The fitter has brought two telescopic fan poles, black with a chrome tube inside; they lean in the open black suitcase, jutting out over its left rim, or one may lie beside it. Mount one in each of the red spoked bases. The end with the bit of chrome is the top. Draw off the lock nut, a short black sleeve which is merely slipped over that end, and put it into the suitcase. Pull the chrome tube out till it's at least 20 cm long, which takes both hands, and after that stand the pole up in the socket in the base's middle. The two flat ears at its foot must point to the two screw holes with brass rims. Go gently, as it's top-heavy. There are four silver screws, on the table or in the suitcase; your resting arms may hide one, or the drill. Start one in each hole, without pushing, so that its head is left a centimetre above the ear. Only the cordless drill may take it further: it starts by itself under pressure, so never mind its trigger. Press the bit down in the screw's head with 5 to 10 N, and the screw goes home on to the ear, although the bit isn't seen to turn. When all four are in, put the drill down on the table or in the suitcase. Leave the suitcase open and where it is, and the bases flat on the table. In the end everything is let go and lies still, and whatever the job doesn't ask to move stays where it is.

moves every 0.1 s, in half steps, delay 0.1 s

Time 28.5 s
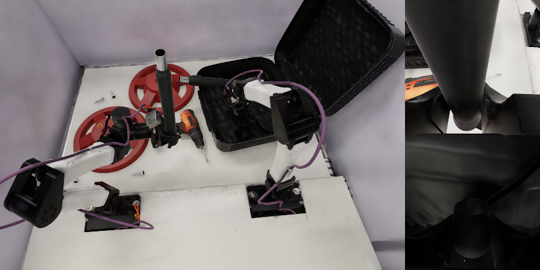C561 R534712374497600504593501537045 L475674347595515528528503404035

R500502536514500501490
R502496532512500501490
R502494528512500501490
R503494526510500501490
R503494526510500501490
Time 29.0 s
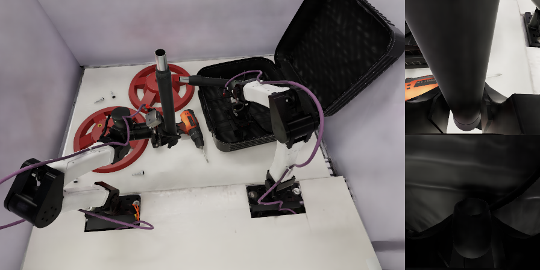C561 R533713376497600506593501537045 L475674347595516528528503404035

R503494524510500501490
R503492520508500500490
R499492514506500500490
R497492510
R498492508
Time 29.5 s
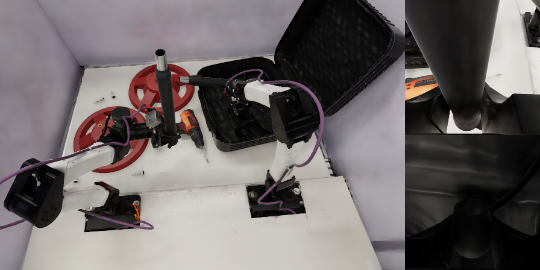C561 R534713378497600509593499537045 L475674347595516528528503404035

R496492508
R496494506
R498496502
hold
hold
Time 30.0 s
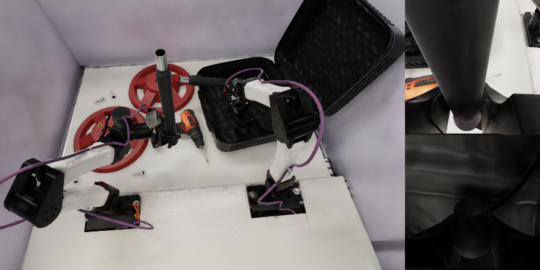C561 R534712379497599510593499537045 L475674347595516528528503404035

hold
R500498498500500500514 L502502498502500498490
R500498498500500500512 L504504498504500498490
R500488498500500500512 L512510495512498495490
R500476498 L518510495518496493490
R496446494502500502500 L526514494527496490490
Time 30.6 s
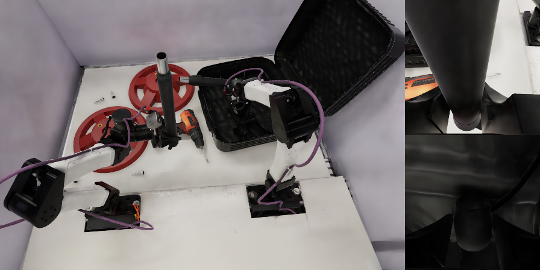C561 R534712379497599511593499537057 L475676346595515528527504404035

R494418492506500504500 L530512498533494486490
R481386479517498513500 L528506504537492484490
R468364468527496522500 L526496507539490484490
R445356449542490532500 L519478513537490484490
R422354435556484543500 L515468515535490484490
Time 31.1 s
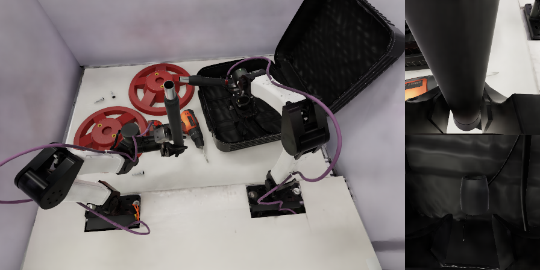C561 R532694379491597524593499538057 L481685341595511528527512405035

R407364417563478550500 L507466516527492486490
R403378408567476554500 L501474514519494489490
R399384412573476556500 L499480512512494493490
R400384420577480558500 L497486510510494495490
R404376430579482561500 L497490510506496496490
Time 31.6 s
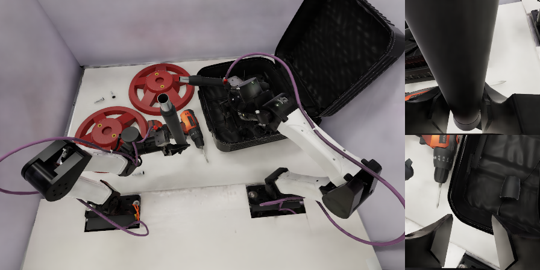C561 R517662358457569557582505557057 L482683342595503531529521407035

R407366439581486563500 L498492508506496496490
R411358445580488565500 L498494506504498496490
R413350445580490567500 L498498506
R415346445578492565500 L498500504
R421336441580492567500
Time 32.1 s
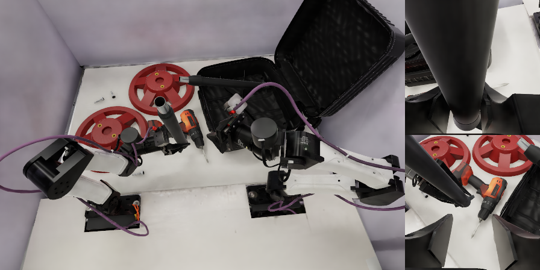C561 R504640336426522564565501576057 L483682343595500531530523407035

R425322444580492569500
R427316444578492571500
R429320452576494568500
R433324450574490566500
R448350457565490558500
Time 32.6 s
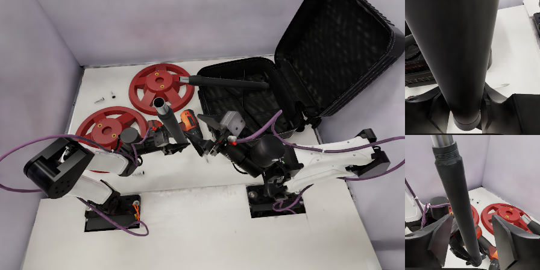C561 R489615322422467553560485579057 L483682343595499531531523408035

R468374462553490549500
R496404474536492538500
R517416483522494533500
R515442487513494525500
R507466488509494515500
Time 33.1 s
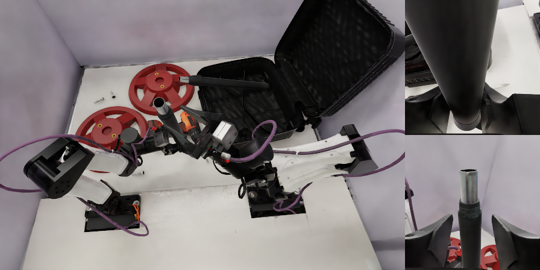C561 R483602316429442540561478576057 L483682343595499531531523408035

R501478490507494510500
R499482490506494506500
R496486492506496504500
R494494494
R494500496
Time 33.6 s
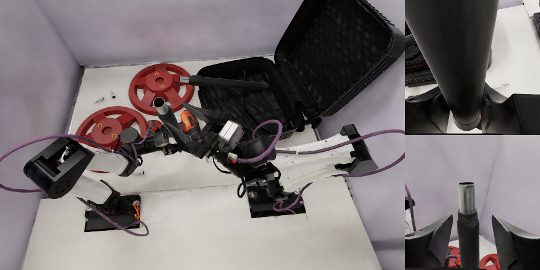C561 R484599315431438537561479577057 L483682343595499531531523408035

R496504500
R498504502
hold
hold
hold
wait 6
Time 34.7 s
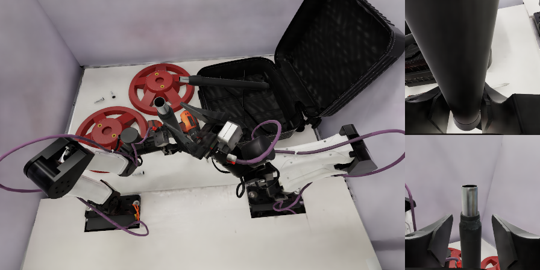C561 R484598315431437536560478577057 L482682343595500531531523408035

R494500504498500498495
R486494505498500498495
R471484512498500498488
R461478514498500498491
R461484510498498498494
R457482508
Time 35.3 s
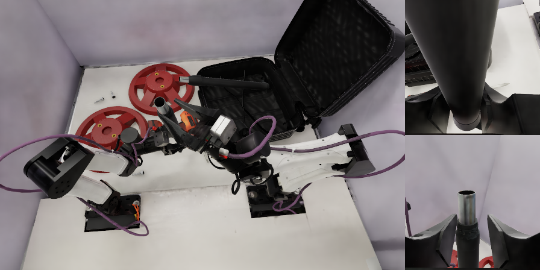C561 R480596318431438538562477575044 L482682343595500531531523408035

R455478509498494498500
R459474510
R468480506498494498500
R478492497500494498500
R486498493500494498500
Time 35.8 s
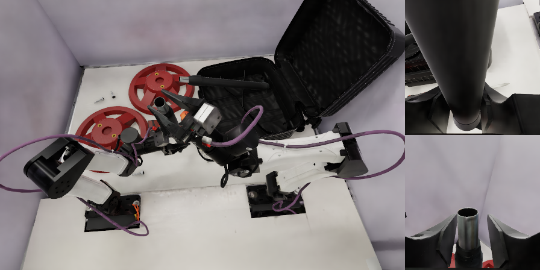C561 R474592321431439538562477575044 L482682343595500531531523408035

R490502493
R492502494
R494500496
R494498496
R496500496
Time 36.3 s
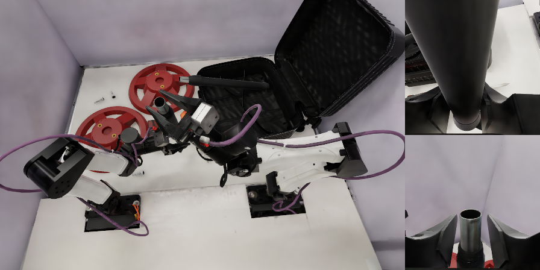C561 R473592320430440537561476576044 L482682343595500531531523408035

R498498498
hold
R500498500500500502460
R500498500500500502460
R500498500500500502468
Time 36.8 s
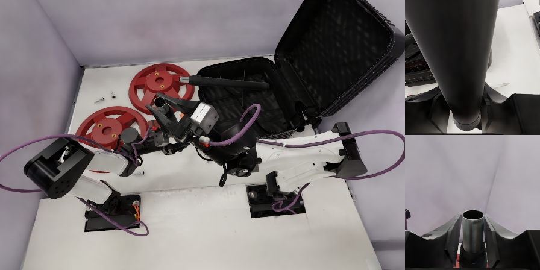C561 R473592320429440537560476577028 L482682343595500531531523408035

R502498500500500502477
R502498500500500502477
R502498500500500502477
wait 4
R502492498
R502484496
R503466490
R503448486
R507424480
R513404475 L500506500
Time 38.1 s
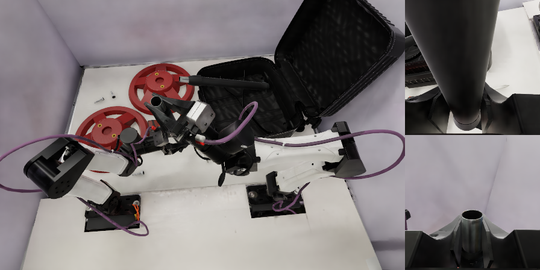C561 R470591320428442537559475577024 L483680343595498531531522408035

R522386467500500508490 L500514502500498506490
R530368466501500514490 L500522502498498508490
R536362466501500516490 L500526502497498510490
R538362466503500518490 L498526502497498510490
R538364468503500518490 L498524502498498508490
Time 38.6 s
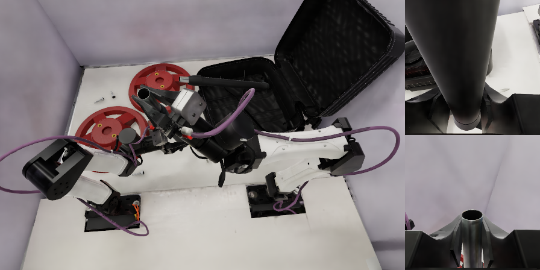C561 R468580316425446538559473576024 L483679343595496531531523408035

R538366468503498516490 L498518502498498506490
R540364468503498516490 L500512502
R542364468503498516490 L500508502
R542374470503498516490 L500506502
R542384472503498516490
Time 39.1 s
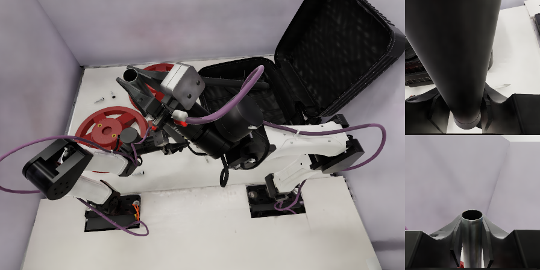C561 R467561310426445538559474576024 L482681343595499532531523408035

R541404478503498514490
R541418482503498514490
R541434486503498514490
R541446488503498514490
R541452490503498514490
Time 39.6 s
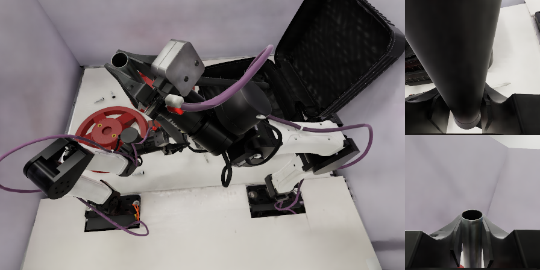C561 R467553308426445539559474576024 L482682343595500532531523408035

R541454492503498514490
R541452492503498514490
R541452492503498514490
R540454494503498514490
R536460498503500514490 L500496498
R530470502501500512490
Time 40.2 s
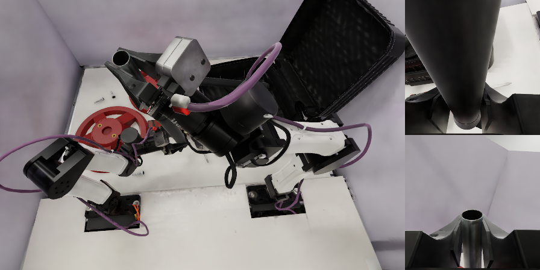C561 R469550307426444538559474577024 L482682344595500533532524408035

R526474503501500512490
R524476505501500510490
R522480505501500510490
R518484503500500508490
R510490501
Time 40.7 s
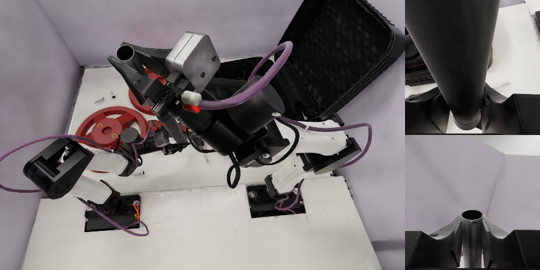C561 R471548307429441538560476576024 L482682343595500532531524408035

hold
R490506497
R488508495
R488510495
R488510495
R488510495500498496532
R488508495500498496532
